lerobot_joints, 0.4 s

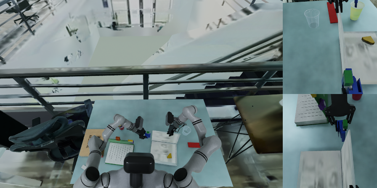R joints 53 68 -106 -66 -86 -101 122, 354 -224 197, -8 32 -94, 98 -12 -12, 3. L joints -59 -107 97 61 107 84 -120, 358 -42 128, -7 -59 -80, -99 12 0, 22. Camera -72 -48 1233, 62 4 -78, 2 -100 -3
{"right_j1.pos": 53.0, "right_j2.pos": 68.2, "right_j3.pos": -105.8, "right_j4.pos": -65.6, "right_j5.pos": -85.6, "right_j6.pos": -100.9, "right_j7.pos": 122.1, "right_grip.pos": 5, "left_j1.pos": -59.4, "left_j2.pos": -107.5, "left_j3.pos": 96.6, "left_j4.pos": 61.1, "left_j5.pos": 107.4, "left_j6.pos": 83.7, "left_j7.pos": -119.5, "left_grip.pos": 34}

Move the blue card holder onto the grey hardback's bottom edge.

{"right_j1.pos": 46.4, "right_j2.pos": 65.4, "right_j3.pos": -103.4, "right_j4.pos": -80.1, "right_j5.pos": -85.7, "right_j6.pos": -97.2, "right_j7.pos": 128.1, "right_grip.pos": 0, "left_j1.pos": -60.0, "left_j2.pos": -108.0, "left_j3.pos": 96.4, "left_j4.pos": 59.8, "left_j5.pos": 107.2, "left_j6.pos": 83.0, "left_j7.pos": -118.9, "left_grip.pos": 0}
